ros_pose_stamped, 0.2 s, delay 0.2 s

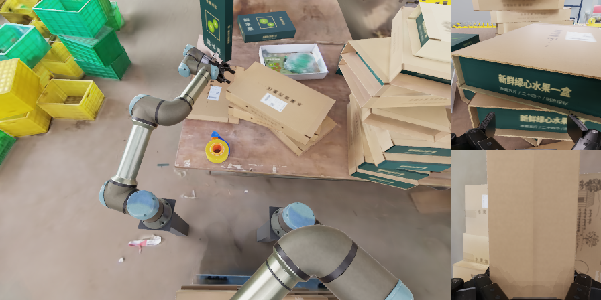R -645 -31 489, -37 -4 -93, 92 6 -38, 74. L 822 -6 460, -22 -89 -40, -97 24 1, 87. Camera -170 -31 1363, 47 3 -88, 7 -100 0
right_pose: {position: {x: -0.6454, y: -0.0306, z: 0.4891}, orientation: {x: -0.669, y: -0.718, z: 0.144, w: 0.127}}
right_gripper: {position: 0.0742}
left_pose: {position: {x: 0.8220, y: -0.0064, z: 0.4596}, orientation: {x: 0.518, y: -0.658, z: 0.333, w: 0.433}}
left_gripper: {position: 0.0872}

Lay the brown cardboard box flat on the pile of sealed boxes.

right_pose: {position: {x: -0.6187, y: -0.0283, z: 0.4806}, orientation: {x: -0.663, y: -0.718, z: 0.157, w: 0.143}}
right_gripper: {position: 0.0341}
left_pose: {position: {x: 0.8219, y: -0.0065, z: 0.4595}, orientation: {x: 0.518, y: -0.658, z: 0.333, w: 0.433}}
left_gripper: {position: 0.0876}
